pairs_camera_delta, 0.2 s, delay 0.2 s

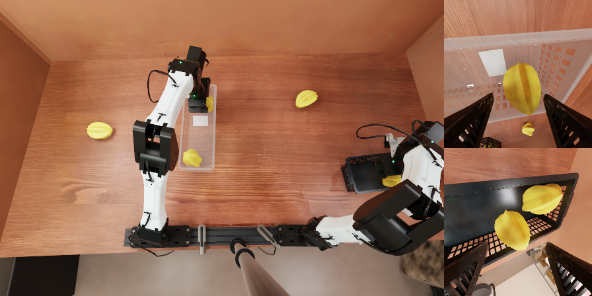R 584 80 790, 46 38 81, 89 -13 -45, 87. L -67 -176 911, 19 18 97, 8 -98 16, 81. Camera 896, -2 -31 -95

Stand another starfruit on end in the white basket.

R: position x=-81 y=-84 z=-17 rotation rx=+21.0 ry=+4.2 rz=+5.6 grip=+1 | L: position x=-74 y=+53 z=-77 rotation rx=+2.5 ry=-11.1 rz=+1.1 grip=+1
